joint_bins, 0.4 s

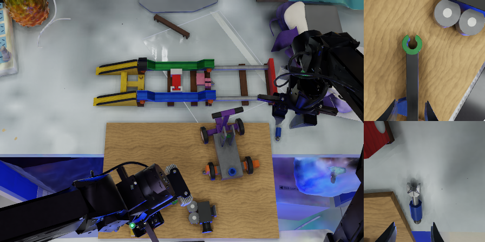R joints 4 108 76 -64 -10 14, 312 -253 39, -14 13 -98, -20 -97 -11, 27. L joints -66 82 50 -43 -3 1, 129 50 49, 13 -23 -96, -91 -42 -2, 23. Camera -5 -2 855, 37 -2 -93, -4 -100 1

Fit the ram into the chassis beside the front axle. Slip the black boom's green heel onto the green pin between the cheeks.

129 129 126 131 128 129 79 129 130 126 132 128 128 67
